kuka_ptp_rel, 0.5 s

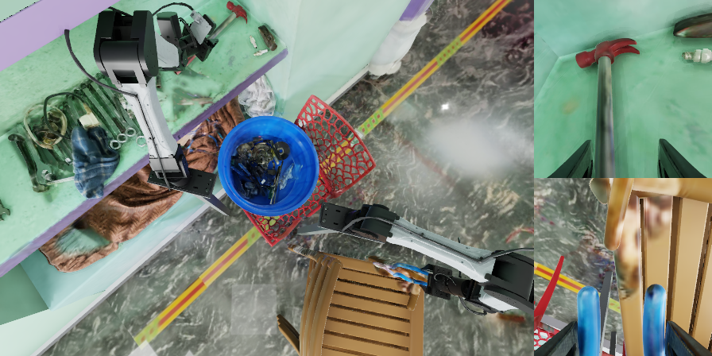R joints -105 155 87 -25 0 -14, -105 -660 188, 2 5 -100, -100 3 -1, 57. L joints 16 119 57 35 32 36, 511 337 462, 87 -29 -40, -43 -85 -32, 44. Camera -121 -15 1136, 25 4 -97, 25 -97 2

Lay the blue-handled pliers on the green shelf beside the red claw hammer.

R: PTP_REL {A1 17.47, A2 -16.72, A3 -11.56, A4 -4.68, A5 0.08, A6 13.27}
R: GRIP(15.8)
L: PTP_REL {A1 -5.93, A2 -6.32, A3 -14.04, A4 14.98, A5 -0.06, A6 -7.82}
L: GRIP(44.8)
